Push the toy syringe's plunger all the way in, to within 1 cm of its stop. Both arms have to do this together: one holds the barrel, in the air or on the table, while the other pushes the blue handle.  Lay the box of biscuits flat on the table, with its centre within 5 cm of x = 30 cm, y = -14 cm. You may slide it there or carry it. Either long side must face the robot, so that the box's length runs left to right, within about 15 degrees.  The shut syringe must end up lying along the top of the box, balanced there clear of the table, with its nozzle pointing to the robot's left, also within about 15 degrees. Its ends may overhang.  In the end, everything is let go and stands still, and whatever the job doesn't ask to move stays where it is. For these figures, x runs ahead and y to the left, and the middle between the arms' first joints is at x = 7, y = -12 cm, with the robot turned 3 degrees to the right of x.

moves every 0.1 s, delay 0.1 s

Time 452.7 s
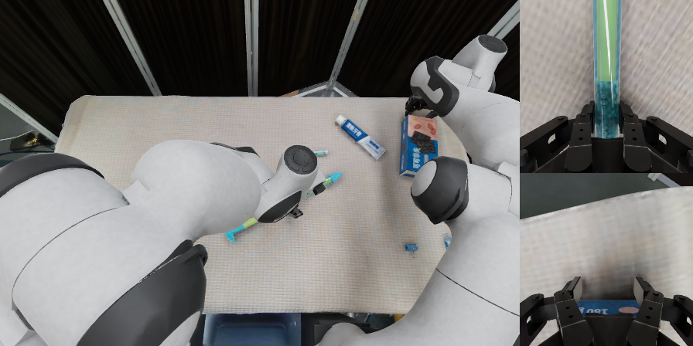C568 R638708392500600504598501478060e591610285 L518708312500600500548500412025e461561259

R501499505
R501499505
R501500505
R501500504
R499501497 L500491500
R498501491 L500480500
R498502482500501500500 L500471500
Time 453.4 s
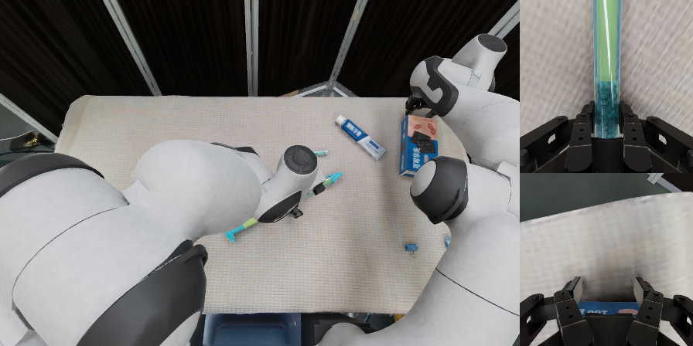C568 R638708393501600506598500480060e590609285 L519708312500600501548500412025e461560258

R497500472499503500500 L500462499
R499497462498506500500 L498456497
R500493455497509501500 L496454494
R499492445496514501500 L493454492498508500490
R498492437495517501500 L489456491497516500490
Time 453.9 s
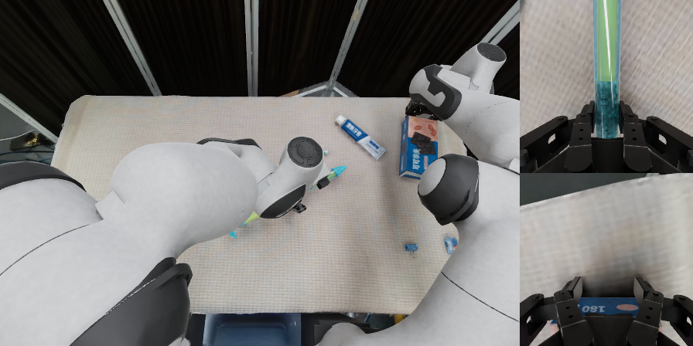C568 R639710386501600505597500476060e591602283 L520697314500600503547502412025e458557254

R494493432495519502500 L484461490497521500490
R491493430496519502500 L479466489497523501490
R489492437497518502500 L479472488497520501490
R486492437498518502500 L477476486497520501490
R483492436499519502500 L476479486497521500490
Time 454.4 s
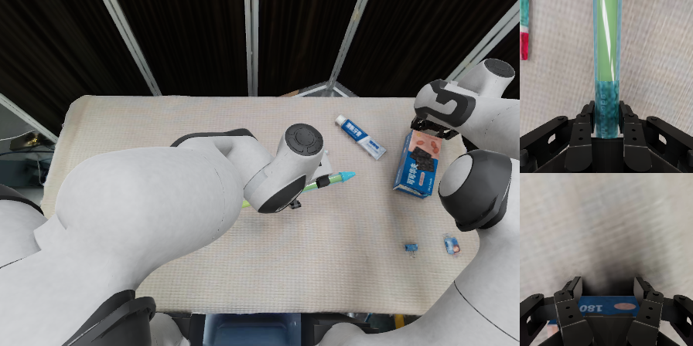C568 R640710370502600500592498460060e590589277 L516688315500600503524503403025e453552248

R483492441499518502500 L477481486497519500490
R481492439500518502500 L474483486497519500490
R479491438500519502500 L473484486497520500490
R480491442500518502500 L475486486497518500490
R476491440500518502500 L474487486498519500490
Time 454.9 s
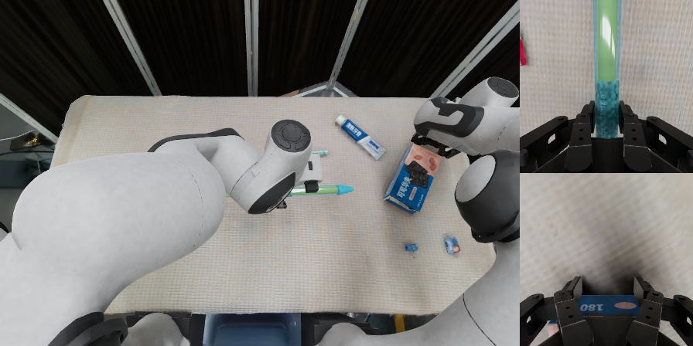C568 R636710354501600499584499446060e588579272 L510685314500600502500502400025e449550244

R474491440500519501500 L474488486498521500490
R475492445501517501500 L477489486498519500490
R471492443501518501500 L476490487498519500490
R468492442501518501500 L475491487498520500490
R470492446500517501500 L477491488498519500490
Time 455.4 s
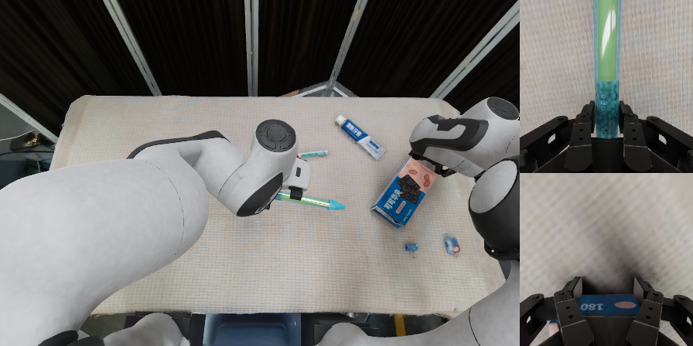C568 R630710340501600500575499433060e584570266 L503685313499600501477501403025e446548241

R467492446500517501500 L476491488498519499490
R465491446500517501500 L476491489499520499490
R467492450501516501500 L478491489499518499490
R464492449501516501500 L478492490499519499490
R462492448501517501500 L478492490499521499490
